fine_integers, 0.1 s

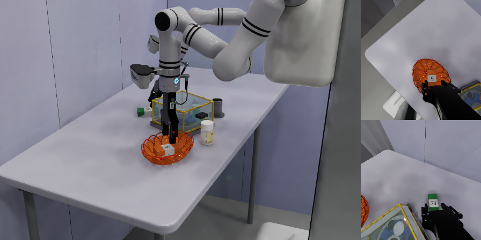R 480 -76 49, 39 24 -89, 52 -85 0, 53. L 301 189 64, 1 0 -100, 68 -73 1, 54. Camera -151 1232 592, 34 -85 -39, -93 -37 1
47954,-7570,4915,-28265,-7933,-6761,5261,30149,18913,6385,29202,11544,168,5350

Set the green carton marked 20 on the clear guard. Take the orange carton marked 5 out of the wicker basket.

48120,-7932,4946,-28279,-7985,-6771,5237,29941,18936,6287,28960,12168,-101,5209
